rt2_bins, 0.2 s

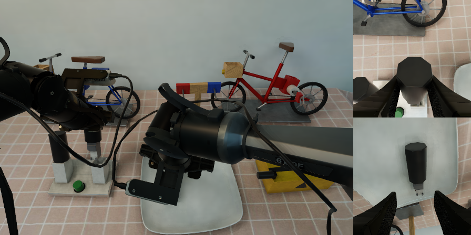R 288 23 103, 33 -1 -95, 24 97 7, 51. L 375 223 154, 48 2 -88, -5 -100 -5, 36. Camera 15 16 541, 70 1 -72, 0 -100 -2

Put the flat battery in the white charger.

0 126 132 125 126 129 131 121 127 128 125 128 128 129 255
